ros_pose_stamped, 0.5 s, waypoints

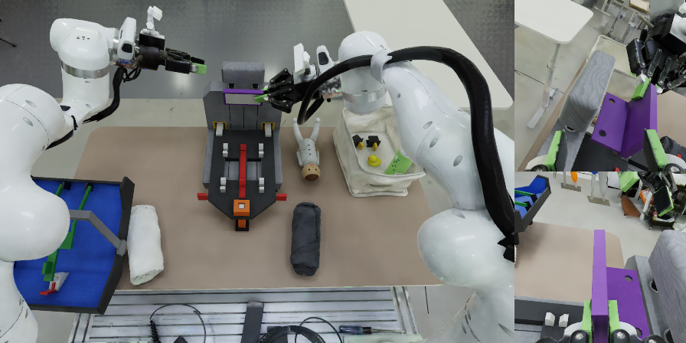R 640 -35 306, 8 94 -33, 98 -2 20, 13. L 700 121 357, 10 -95 -31, -90 -22 39, 66. Camera 0 2 897, 55 -3 -83, -2 -100 3
right_pose: {position: {x: 0.6398, y: -0.0354, z: 0.3062}, orientation: {x: -0.540, y: -0.612, z: -0.466, w: 0.342}}
right_gripper: {position: 0.0131}
left_pose: {position: {x: 0.7001, y: 0.1210, z: 0.3571}, orientation: {x: 0.701, y: -0.405, z: 0.345, w: 0.475}}
left_gripper: {position: 0.0661}

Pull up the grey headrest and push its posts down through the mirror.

right_pose: {position: {x: 0.6389, y: -0.0351, z: 0.3064}, orientation: {x: -0.539, y: -0.613, z: -0.465, w: 0.343}}
right_gripper: {position: 0.0000}
left_pose: {position: {x: 0.7303, y: 0.1186, z: 0.3324}, orientation: {x: 0.558, y: -0.565, z: 0.424, w: 0.436}}
left_gripper: {position: 0.0660}
